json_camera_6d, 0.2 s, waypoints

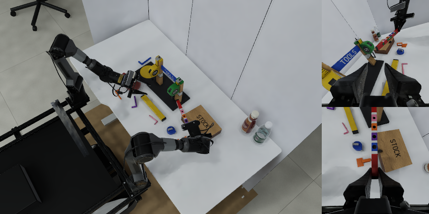R 153 147 1302, -5 -1 100, 94 -33 5, 15. L -73 -92 1403, 94 33 13, -32 94 -8, 43. Camera 1291, 0 -52 -85
{"right": {"position": [0.153, 0.147, 1.302], "rotation": [-0.328, -0.944, -0.029, 0.943, -0.329, 0.047], "gripper": 0.015}, "left": {"position": [-0.073, -0.092, 1.403], "rotation": [0.147, -0.031, -0.989, -0.322, 0.944, -0.077], "gripper": 0.043}}

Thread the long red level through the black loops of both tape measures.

{"right": {"position": [0.160, 0.140, 1.309], "rotation": [-0.359, -0.933, -0.034, 0.928, -0.361, 0.090], "gripper": 0.000}, "left": {"position": [-0.074, -0.094, 1.405], "rotation": [0.218, -0.150, -0.964, -0.290, 0.933, -0.211], "gripper": 0.044}}
